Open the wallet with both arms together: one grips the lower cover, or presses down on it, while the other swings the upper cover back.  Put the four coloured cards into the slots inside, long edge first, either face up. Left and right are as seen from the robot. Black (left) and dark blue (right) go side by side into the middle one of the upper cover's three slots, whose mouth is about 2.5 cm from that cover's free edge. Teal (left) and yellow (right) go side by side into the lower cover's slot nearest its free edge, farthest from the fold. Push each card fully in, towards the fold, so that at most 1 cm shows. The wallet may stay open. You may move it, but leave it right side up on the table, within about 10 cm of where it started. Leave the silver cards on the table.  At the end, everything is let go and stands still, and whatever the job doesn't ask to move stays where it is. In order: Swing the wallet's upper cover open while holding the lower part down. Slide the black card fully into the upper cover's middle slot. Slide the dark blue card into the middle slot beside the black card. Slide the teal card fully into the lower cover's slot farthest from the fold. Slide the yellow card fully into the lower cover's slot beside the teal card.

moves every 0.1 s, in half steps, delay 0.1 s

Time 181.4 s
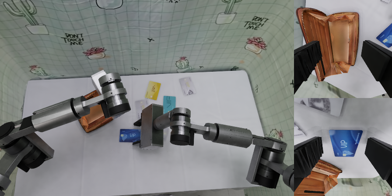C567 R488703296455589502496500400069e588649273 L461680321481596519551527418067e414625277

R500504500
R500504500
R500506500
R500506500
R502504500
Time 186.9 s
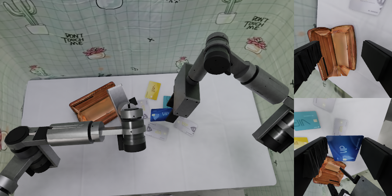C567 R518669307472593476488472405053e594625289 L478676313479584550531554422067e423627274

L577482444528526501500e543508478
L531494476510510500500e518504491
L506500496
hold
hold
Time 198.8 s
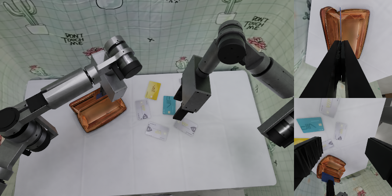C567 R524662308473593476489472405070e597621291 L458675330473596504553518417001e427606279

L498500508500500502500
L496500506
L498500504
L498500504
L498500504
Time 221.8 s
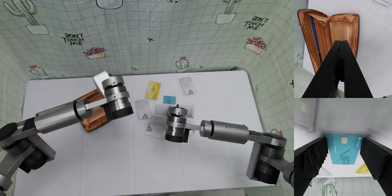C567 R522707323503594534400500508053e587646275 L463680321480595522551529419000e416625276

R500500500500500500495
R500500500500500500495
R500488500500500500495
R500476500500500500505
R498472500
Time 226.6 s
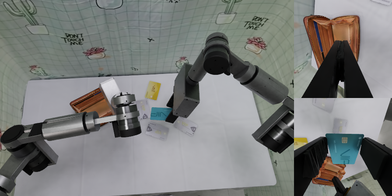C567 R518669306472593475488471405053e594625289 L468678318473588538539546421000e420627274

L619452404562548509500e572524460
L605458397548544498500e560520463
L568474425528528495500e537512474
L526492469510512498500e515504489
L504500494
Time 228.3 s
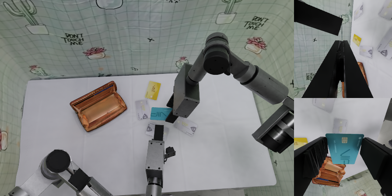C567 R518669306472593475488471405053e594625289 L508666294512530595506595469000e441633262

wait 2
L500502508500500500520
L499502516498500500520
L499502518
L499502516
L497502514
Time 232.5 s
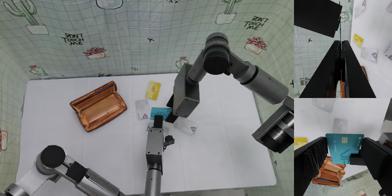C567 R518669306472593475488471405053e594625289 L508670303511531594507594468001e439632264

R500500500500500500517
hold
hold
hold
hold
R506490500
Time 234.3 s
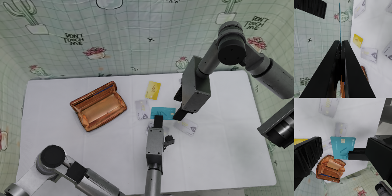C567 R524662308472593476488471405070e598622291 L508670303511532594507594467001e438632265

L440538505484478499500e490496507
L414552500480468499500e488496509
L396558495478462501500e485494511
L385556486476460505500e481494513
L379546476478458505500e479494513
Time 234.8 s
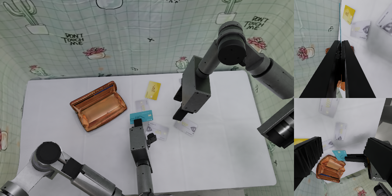C567 R524662308472593476488472405070e598622291 L486683303486547587517588455001e435631267

L381538468482456507500e483494511
L394528467486460509500e486494509
L412516468490468509500e486494509
L433508473494476508500e488496507
L461502484496486504500e492498504
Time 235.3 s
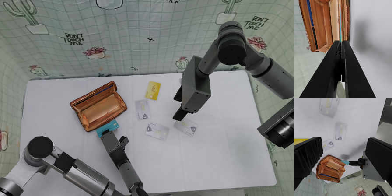C567 R524662308472593476488471405070e598622291 L458691294453556568528582451001e431629269

L486500495e496498502
hold
hold
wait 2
L496510506
L494520510
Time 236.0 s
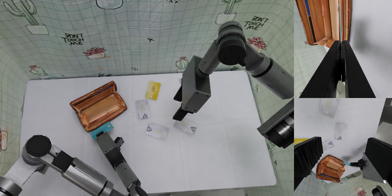C567 R524662308472593476488471405070e598622291 L454691293450557565530582451001e430629270

L492520510500498502500
L492518510
L494516508
L496514508
L498508504500498502500
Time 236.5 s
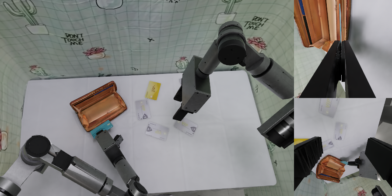C567 R524662308472593476488471405070e598622291 L453696296449557565530582452001e429630270

L496508502
L496512504
L498512504
L498510504
L498510504
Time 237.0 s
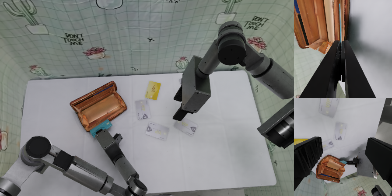C567 R524662308472593476488471405070e598622291 L452698297448556564530583453001e429631270

L496508502
L498504500
L498502504
L498500506
L498498506
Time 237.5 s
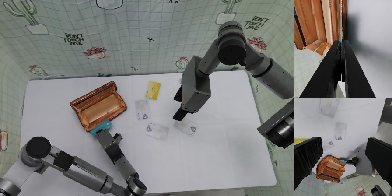C567 R524662308472593476488471405070e598622291 L452699298448556564530583452001e429631269

L498498506
L498498506
L498498504
hold
L498500502
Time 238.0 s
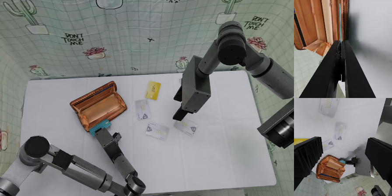C567 R524662308472593476488471405070e598622291 L450700299447556564530583452001e428631270

L498500504
L498500504
L498500504
L498500504
L498500504
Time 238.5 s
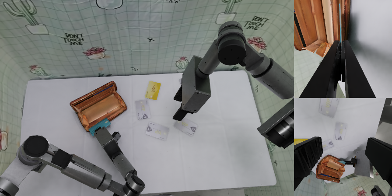C567 R524662308472593476488471405070e598622291 L450700299447556564530582452001e427631270

L498498504
L498498504
L498500504
hold
hold
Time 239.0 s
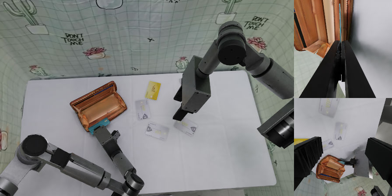C567 R524662308472593476488471405070e598622291 L449699300447556564530583452001e427631271

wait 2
L502500496
L502500492
L504500492
L504500494
L502500494
L502502494
L502502494
L502500496
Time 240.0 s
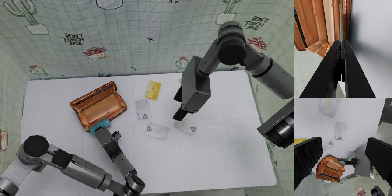C567 R524662308472593476488471405070e598622291 L450699299448556564530583452001e427631270

L502500496
L502500494
L502500496
L502502496
L502502496
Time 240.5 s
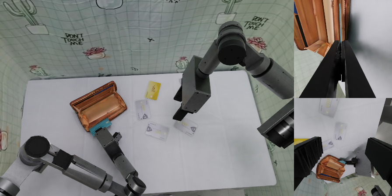C567 R524662308472593476488471405070e598622291 L451699298448556564530583452001e428631270

hold
L500504500
L500506500
L500504500
L500504500
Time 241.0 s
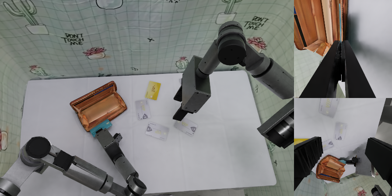C567 R524662308472593476488471405070e598622291 L451699298448556564529583452001e428631269

hold
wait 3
L498500502
L498498506
L498498506
L498498506
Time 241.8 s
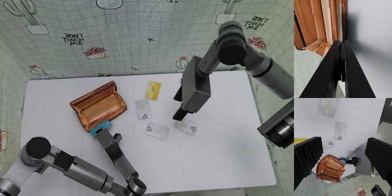C567 R524662308472593476488471405070e598622291 L451700298448556564529583452001e428631269

L498498504
L498498504
L498498506
L498498506
L498498504
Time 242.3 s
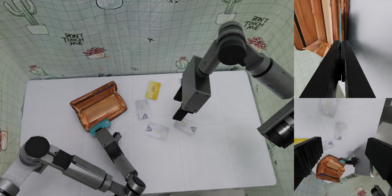C567 R524662308472593476488471405070e598622291 L450700299447556564529583452001e428631270

L498498504
L498500504
L498500504
L496498506
L496498506
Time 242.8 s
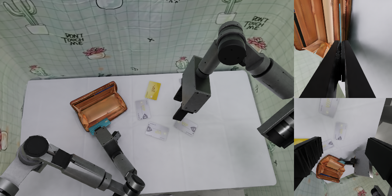C567 R524662308472593476488471405070e598622291 L449700300447556564530583453001e427631270

L498498504
hold
hold
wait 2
L500500500500500500522
L500500502500500500522
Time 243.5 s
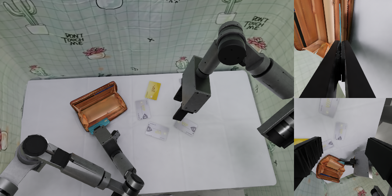C567 R524662308472593476488471405070e598622291 L449700301447556564530583453017e427631271

L500500500500500500505
hold
hold
hold
L506500508500504500500
L509498518500506500500
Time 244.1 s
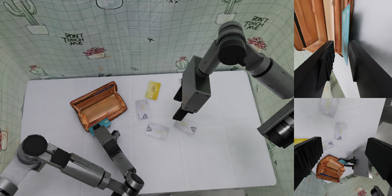C567 R524662308472593476488471405070e598622291 L450700301448556564529583452023e427630271

L511504515
L516510507
L502506510
L489502513
L496500502500500500508
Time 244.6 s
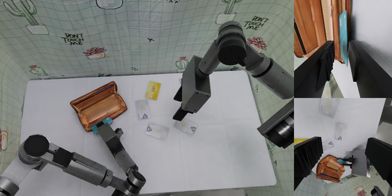C567 R524662308472593476488471405070e598622291 L451701304449556565529582451023e428630270

L507498488500500500508
L509498486
L509498486
L509498486
L506500490
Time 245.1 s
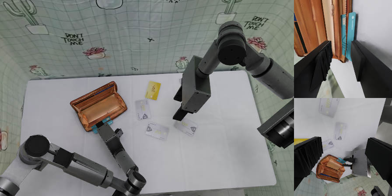C567 R524662308472593476488471405070e598622291 L453700302449556566528583451030e429630270

L504488498506502502515
L502474502512504507515
L502484502508502504500
L500484502508502504515
L498476500514504507515
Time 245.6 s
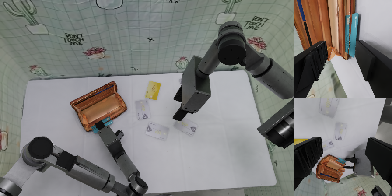C567 R524662308472593476488471405070e598622291 L453696302448549570524587456057e431630269

L500486500508502502500
hold
hold
hold
L502510508
L501520514
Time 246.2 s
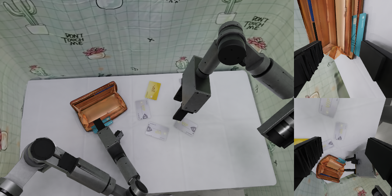C567 R524662308472593476488471405070e598622291 L453695302448546572522589460060e432630269

L501520516
L501516512
L493506514
L487498519
L489498515
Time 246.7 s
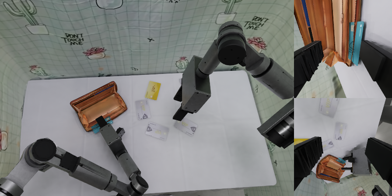C567 R524662308472593476488471405070e598622291 L453698306449546572523589460060e432631269

L491498516
L489498519
L492488510
L498480500500498502500
L496490508
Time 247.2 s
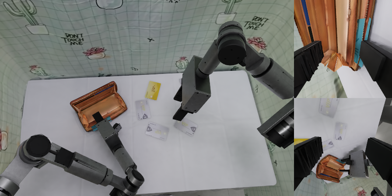C567 R524662308472593476488471405070e598622291 L450696310448546572522589460060e429629271

L493500518
L496510508
L498520498
L494512506
L487498517
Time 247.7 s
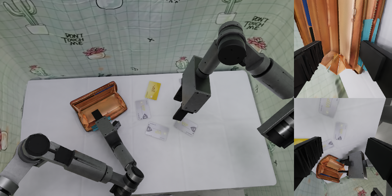C567 R524662308472593476488471405070e598622291 L449697312448546572522589460060e428629271

L491496514
L496490504
L502482496
L507492488
L513502481
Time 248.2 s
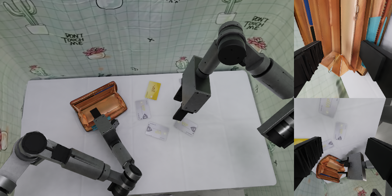C567 R524662308472593476488471405070e598622291 L448696313447545572522589460060e427628272

L511504483
L506510492
L502516500
L494508510
L487500515
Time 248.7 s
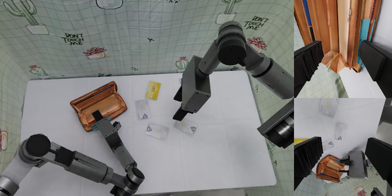C567 R524662308472593476488471405070e598622291 L450697311448546572522589460060e428629271

L489496517
L491496516
L496490506
L500484498
L508488496
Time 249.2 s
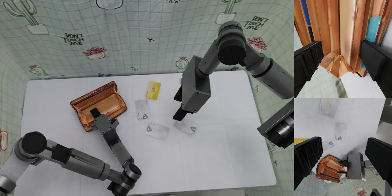C567 R524662308472593476488471405070e598622291 L448696314448546572522589460060e427628272

L510492497
L510494497
L510494497
L510494497
L510496497
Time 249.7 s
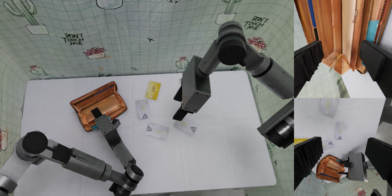C567 R524662308472593476488471405070e598622291 L450694313448546572522589460060e428627272

L508496496
L506496496
L506496498
L506496498
L506498498
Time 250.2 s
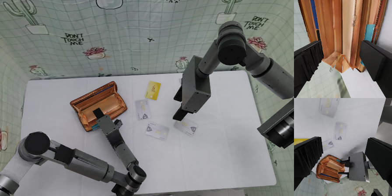C567 R524662308472593476488471405070e598622291 L452693312448546572522589460060e430627272

L504498498
L504498498
L504498498
L504498498
L504498498
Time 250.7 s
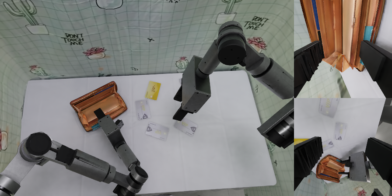C567 R524662308472593476488471405070e598622291 L453693311448546572522589460060e431627271

L504498498
L504498498
L504498498
L504498498
L504498498
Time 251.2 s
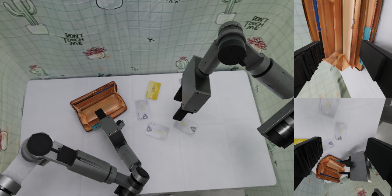C567 R524662308472593476488471405070e598622291 L454692311448546572522589460060e431626271

L504498500
hold
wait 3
L492508502
L486518503
L482522503
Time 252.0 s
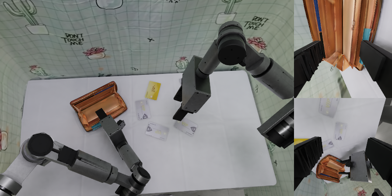C567 R524662308472593476488471405070e598622291 L454692312448546572522589460060e431627271

L482522503
L484518505
L492518502
L500518498
L496508508
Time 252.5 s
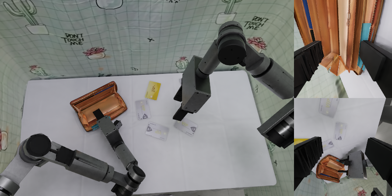C567 R524662308472593476488471405070e598622291 L450697312448545572522589460060e429628271

L487498519
L491498514
L498490504
L502480498
L507490486
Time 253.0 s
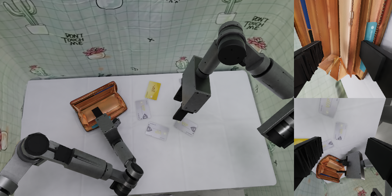C567 R524662308472593476488471405070e598622291 L449697314448546572522589460060e428628271

L509502478
L507506480498500498500
L506510492
L502516502500502500500
L494508510
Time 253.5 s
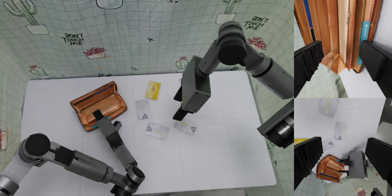C567 R524662308472593476488471405070e598622291 L451697312448546572522589459060e429628271

L485498517
L487496517
L491498518502500500500
L496492508
L500484496500498502500
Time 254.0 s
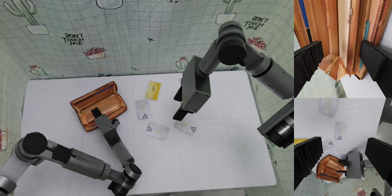C567 R524662308472593476488471405070e598622291 L448698315449546572523589460060e427628272

L506486494
L510492495
L510494495
L508494494
L508494496
